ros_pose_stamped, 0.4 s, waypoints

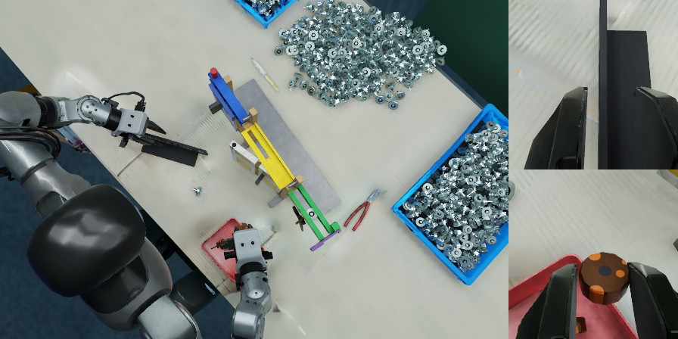R 195 -105 89, 40 66 -64, 82 -57 -7, 24. L 199 188 67, 40 -68 -61, -87 -50 -1, 23. Camera 201 -133 1013, 11 12 -99, 72 -69 0
right_pose: {position: {x: 0.1947, y: -0.1054, z: 0.0888}, orientation: {x: -0.808, y: -0.408, z: -0.362, w: 0.225}}
right_gripper: {position: 0.0236}
left_pose: {position: {x: 0.1991, y: 0.1875, z: 0.0673}, orientation: {x: 0.776, y: -0.451, z: 0.383, w: 0.218}}
left_gripper: {position: 0.0229}

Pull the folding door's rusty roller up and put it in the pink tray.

right_pose: {position: {x: 0.1597, y: -0.1218, z: 0.0648}, orientation: {x: -0.799, y: -0.458, z: -0.335, w: 0.196}}
right_gripper: {position: 0.0000}
left_pose: {position: {x: 0.1991, y: 0.1882, z: 0.0673}, orientation: {x: 0.775, y: -0.452, z: 0.384, w: 0.221}}
left_gripper: {position: 0.0238}
